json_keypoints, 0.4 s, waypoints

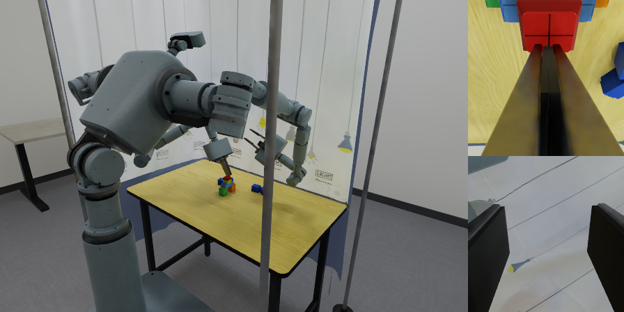R 527 -48 307, -7 91 41, 44 -34 83, 45. L 439 16 114, 1 -49 -87, 100 0 1, 0. Camera -547 -847 686, 72 60 -34, 64 -77 0
{"right": {"points": [536.4, -156.5, 257.2, 513.4, -36.5, 279.8, 541.6, -58.7, 333.7]}, "left": {"points": [437.1, 74.8, 219.1, 448.5, 16.0, 114.6, 428.5, 16.1, 114.3]}}

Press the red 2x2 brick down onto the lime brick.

{"right": {"points": [536.2, -156.5, 257.1, 513.5, -36.6, 280.1, 541.3, -58.5, 333.2]}, "left": {"points": [437.0, 74.7, 213.2, 446.5, 16.4, 108.3, 426.5, 16.6, 108.3]}}
